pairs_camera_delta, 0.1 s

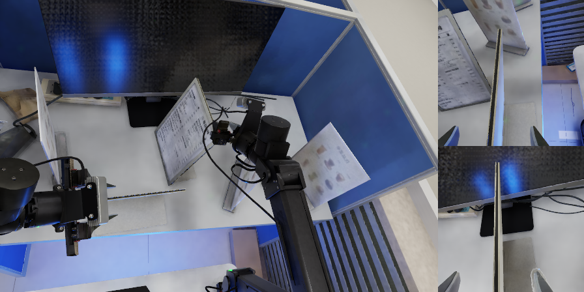R 13 -55 720, -52 -48 71, 79 4 61, 54. L -219 110 540, 62 4 78, 15 97 -18, 52. Camera 878, 30 -49 -82

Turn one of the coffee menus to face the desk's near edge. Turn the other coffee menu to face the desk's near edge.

R: position x=-2 y=-21 z=+4 rotation rx=+1.6 ry=-1.8 rz=+1.7 grip=-2 | L: position x=+3 y=-1 z=-6 rotation rx=+0.4 ry=+1.1 rz=+1.0 grip=-1
